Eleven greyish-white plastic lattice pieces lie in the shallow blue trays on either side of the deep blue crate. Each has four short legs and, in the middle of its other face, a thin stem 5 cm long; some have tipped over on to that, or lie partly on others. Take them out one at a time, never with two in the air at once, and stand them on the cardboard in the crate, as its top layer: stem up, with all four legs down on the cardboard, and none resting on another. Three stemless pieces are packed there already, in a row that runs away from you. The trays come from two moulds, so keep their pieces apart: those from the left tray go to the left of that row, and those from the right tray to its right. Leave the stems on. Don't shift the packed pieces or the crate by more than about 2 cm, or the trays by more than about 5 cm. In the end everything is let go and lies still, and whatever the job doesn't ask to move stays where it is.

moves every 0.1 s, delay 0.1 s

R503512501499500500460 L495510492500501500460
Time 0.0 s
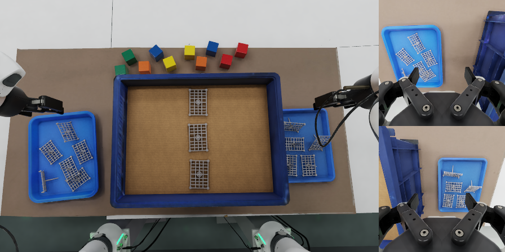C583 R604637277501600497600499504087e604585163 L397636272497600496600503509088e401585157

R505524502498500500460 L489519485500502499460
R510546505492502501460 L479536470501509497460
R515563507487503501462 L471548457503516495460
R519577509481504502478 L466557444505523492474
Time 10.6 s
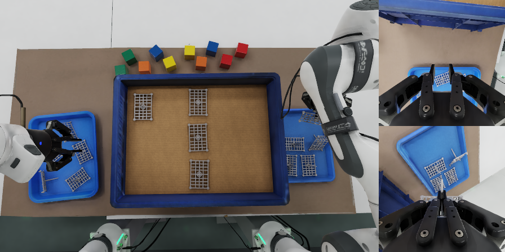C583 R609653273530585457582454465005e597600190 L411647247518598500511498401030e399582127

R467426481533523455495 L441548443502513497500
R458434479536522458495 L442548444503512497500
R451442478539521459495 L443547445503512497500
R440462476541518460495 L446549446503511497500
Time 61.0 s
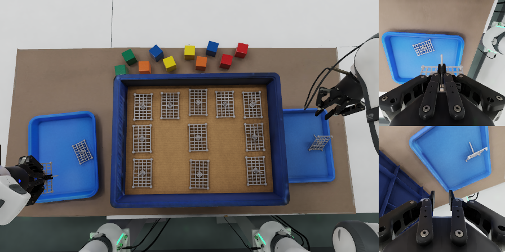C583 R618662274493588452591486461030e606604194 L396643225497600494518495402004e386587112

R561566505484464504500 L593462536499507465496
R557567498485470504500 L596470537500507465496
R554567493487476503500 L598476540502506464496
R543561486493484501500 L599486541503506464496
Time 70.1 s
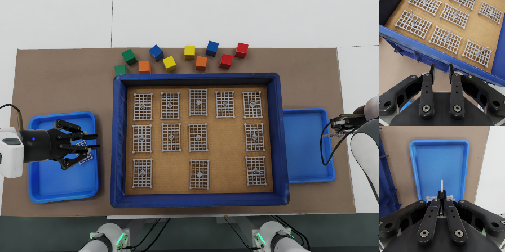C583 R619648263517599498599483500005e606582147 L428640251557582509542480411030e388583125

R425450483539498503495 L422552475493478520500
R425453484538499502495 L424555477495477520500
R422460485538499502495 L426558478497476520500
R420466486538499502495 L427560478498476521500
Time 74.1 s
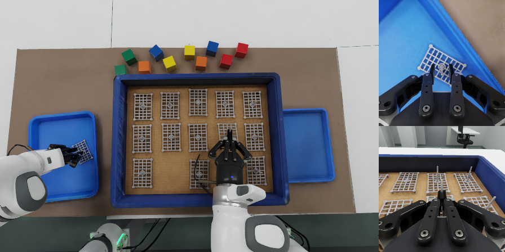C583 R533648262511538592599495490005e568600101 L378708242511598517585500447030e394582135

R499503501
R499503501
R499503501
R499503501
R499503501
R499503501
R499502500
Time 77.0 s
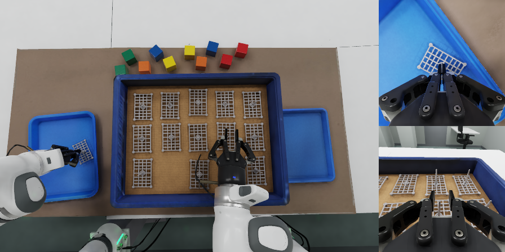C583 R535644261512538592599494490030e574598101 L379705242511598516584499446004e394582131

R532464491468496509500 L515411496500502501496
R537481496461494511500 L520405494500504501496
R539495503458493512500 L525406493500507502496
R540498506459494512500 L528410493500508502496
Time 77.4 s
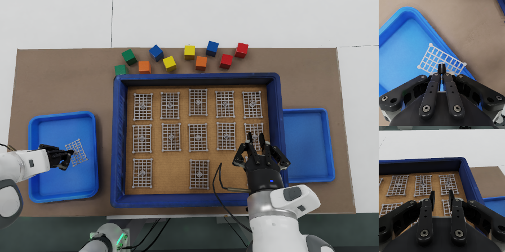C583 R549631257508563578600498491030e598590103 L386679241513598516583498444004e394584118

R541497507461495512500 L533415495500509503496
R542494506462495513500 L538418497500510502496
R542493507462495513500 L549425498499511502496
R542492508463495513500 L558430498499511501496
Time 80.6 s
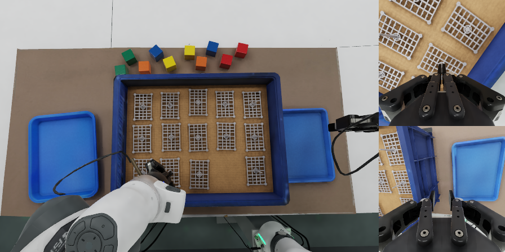C583 R601628260481598497598519493030e608582147 L484650227516598510554500416004e402583123

L501501502
L501500502
L500500502
L500500502
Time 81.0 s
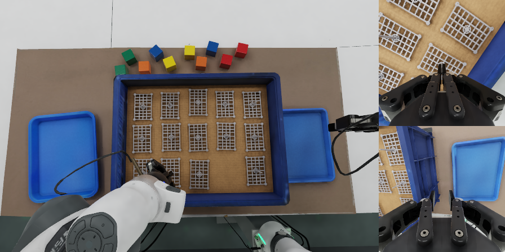C583 R601628260481598497598519493030e608582147 L484650227517598510553500415004e402583123

L500500502
L500500502
L500500502
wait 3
L501498501
L501498500
L501499500500500500526
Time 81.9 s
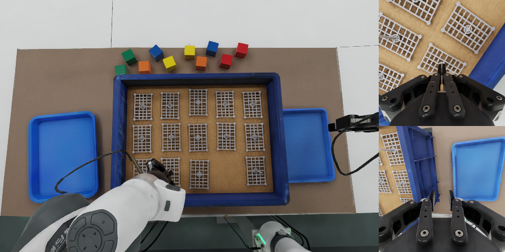C583 R601628260481598497598519493030e608582147 L484651227517598510553499415004e402583123

L501499500500500500526
L500500500500500500525
L500500500500500500513
hold
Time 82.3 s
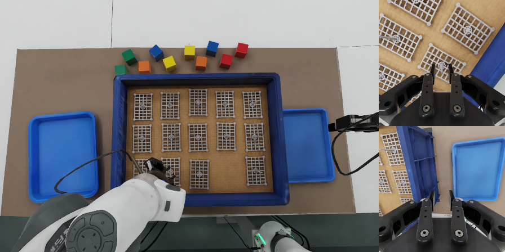C583 R601628260481598497598519493030e608582147 L484650227517598510553500415029e402583123

hold
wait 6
L499488499
L498476499
L485462501
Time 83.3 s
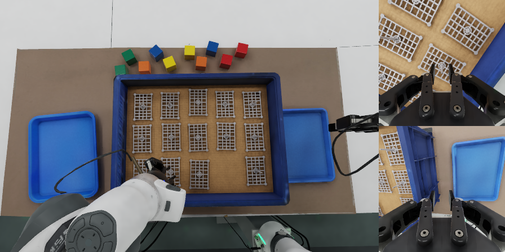C583 R601628260481598498598519493030e608582147 L485649227517598510552500415030e402583124

L471452502498500501500
L447456506497500501500
L428463508497500501500
L415477510497500500500
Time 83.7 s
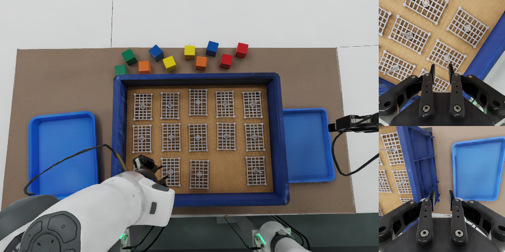C583 R601628260481598497598519493030e608582147 L477638230518598508552497415030e401583124

L410487509497500500500
L410493507496500500500
L412496505496500500500
L415495504497500501500
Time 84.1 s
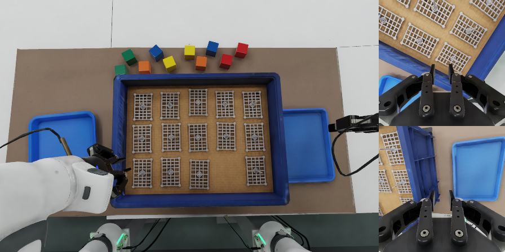C583 R601628260481598497598519493030e608582147 L451633235520598504551493414030e397583122

L416493504497500502500
L425488503
L433485503500499503500
L447485502500499504500
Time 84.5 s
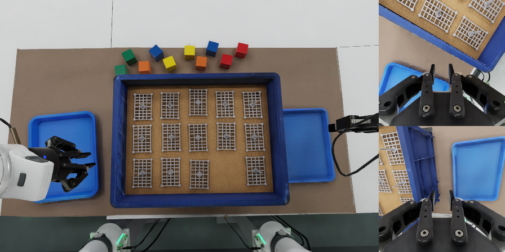C583 R601628260481598497598519493030e608582147 L428631239522597501551489415030e395583121

L458487501500500504500
L472491499499500504500
L482496498499500504500
L488499498499500505500
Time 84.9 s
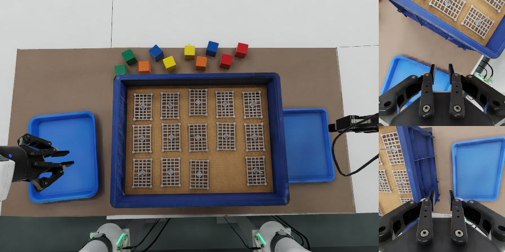C583 R601628260481598497598519493030e608582147 L418627240523597502551490415030e394583121

L490501498499500505500
L491501498499500505500
L491501497499500505500
L493500498499500504500
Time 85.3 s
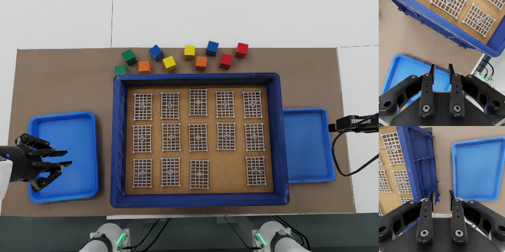C583 R601628260481598497598519493030e608582147 L417627239521598502551490415030e394583121

L496500498
L498500499
hold
hold
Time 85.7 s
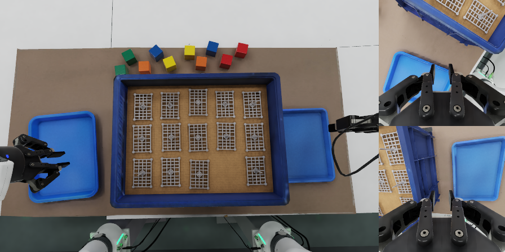C583 R601628260481598497598519493030e608582147 L415627239519598501551491415030e395583122

hold
hold
hold
hold
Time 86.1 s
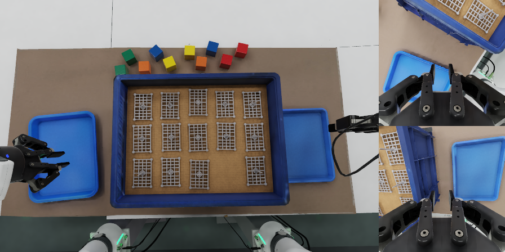C583 R601628260481598497598519493030e608582147 L415627239519598501551491415030e395583122

hold
hold
hold
hold
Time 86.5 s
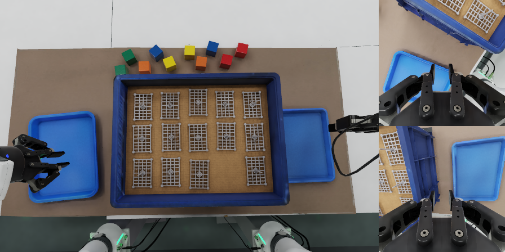C583 R601628260481598497598519493030e608582147 L415627239519598501551491415030e395583122

hold
hold
hold
hold
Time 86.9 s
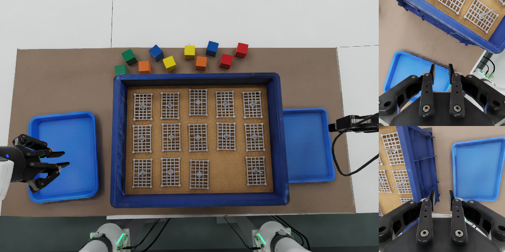C583 R601628260481598498598519493030e608582147 L415627239519598501551491415030e395583122

hold
hold
hold
hold
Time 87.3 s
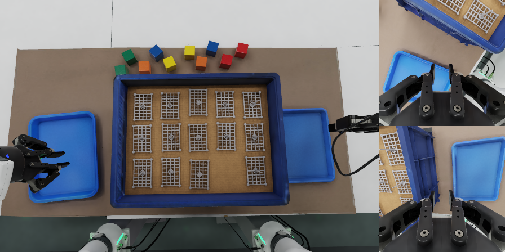C583 R601628260481598498598519493030e608582147 L415627239519598501551491415030e395583122

done
